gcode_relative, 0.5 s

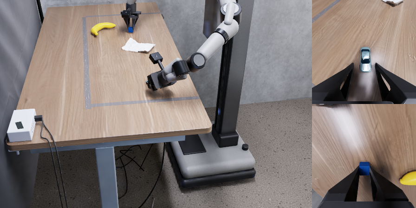R 466 -167 29, 7 16 -99, 90 -43 -1, 24. L 456 465 21, 27 -69 -67, -93 -36 0, 55. Base. Camera 725 1798 806, -17 -82 -55, -98 20 0

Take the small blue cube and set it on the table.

T1 G91 G1 X0.0 Y0.0 Z0.0 A0.0 B0.0 C0.0 S0.0
T2 G91 G1 X-2.2 Y-4.1 Z-7.6 A-0.2 B0.5 C0.4 S53.0
